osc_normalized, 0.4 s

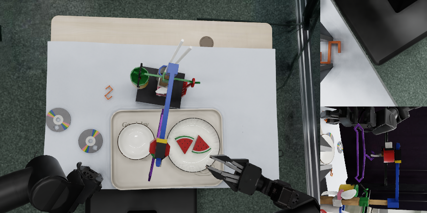R 183 -186 182, 39 92 0, 92 -39 0, 21. L 123 169 12, 0 1 -100, 54 84 1, 35. Camera 298 16 867, 6 -8 -100, 1 -100 8

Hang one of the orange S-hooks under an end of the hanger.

[0.000, 0.000, 0.000, 0.000, 0.000, 0.000, 0.60, -0.001, -0.001, 0.085, 0.000, 0.000, 0.000, 1.00]
